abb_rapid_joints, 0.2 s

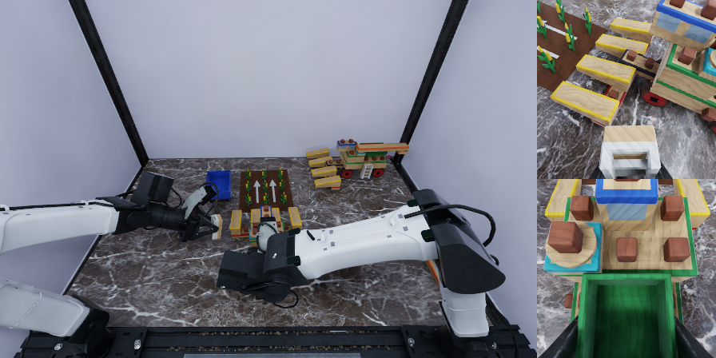R joints 87 118 90 -51 50 75, 171 10 118, 76 5 -64, 6 -100 -1, 52. L joints -28 76 38 -9 33 19, 258 167 120, 28 -75 -60, -88 -45 16, 31. Camera -179 3 660, 76 1 -65, 0 -100 -1
T_ROB_R: MoveAbsJ [86.6,117.7,90.2,-51.5,49.5,75.4], vmax, fine, tool0;
T_ROB_R: g_MoveTo 51.6;
T_ROB_L: MoveAbsJ [-28.1,76.3,38.3,-8.7,33.3,18.7], vmax, fine, tool0;
T_ROB_L: g_MoveTo 31.0;

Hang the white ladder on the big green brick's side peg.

T_ROB_R: g_MoveTo 11.1;
T_ROB_L: MoveAbsJ [-31.5,87.0,23.5,27.4,48.7,26.4], vmax, fine, tool0;
T_ROB_L: g_MoveTo 0.0;
